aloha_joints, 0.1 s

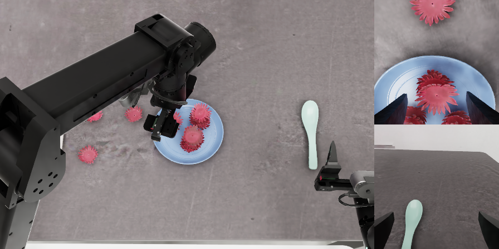R joints -2 1 1 -12 1 -2, 236 -314 113, 97 -6 -22, -5 -100 5, 88. L joints -41 127 107 -69 1 -111, 325 19 45, -2 -3 -100, 95 -32 -1, 60. Camera -5 6 730, 42 -2 -91, 0 -100 2
[-0.721, 2.218, 1.861, -1.212, 0.023, -1.946, 0.68, -0.037, 0.016, 0.010, -0.202, 0.023, -0.035, 1.00]

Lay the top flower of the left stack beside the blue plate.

[-0.719, 2.226, 1.858, -1.206, 0.027, -1.943, 0.35, -0.037, 0.016, 0.010, -0.202, 0.023, -0.035, 1.00]
